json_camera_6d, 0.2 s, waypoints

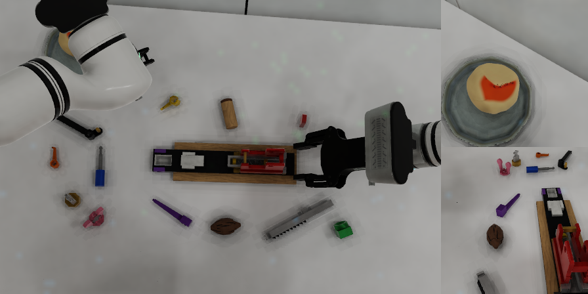R 129 22 884, -71 12 69, 3 -98 21, 42. L -151 -123 919, -10 -3 99, 91 -41 8, 18. Camera 910, 0 -21 -98
{"right": {"position": [0.129, 0.022, 0.884], "rotation": [-0.704, -0.167, -0.690, 0.030, -0.978, 0.206], "gripper": 0.042}, "left": {"position": [-0.151, -0.123, 0.919], "rotation": [-0.408, -0.910, -0.069, 0.907, -0.413, 0.080], "gripper": 0.018}}

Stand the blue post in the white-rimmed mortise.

{"right": {"position": [0.129, 0.022, 0.884], "rotation": [-0.703, -0.167, -0.691, 0.030, -0.978, 0.206], "gripper": 0.042}, "left": {"position": [-0.152, -0.124, 0.920], "rotation": [-0.409, -0.909, -0.076, 0.907, -0.414, 0.077], "gripper": 0.009}}
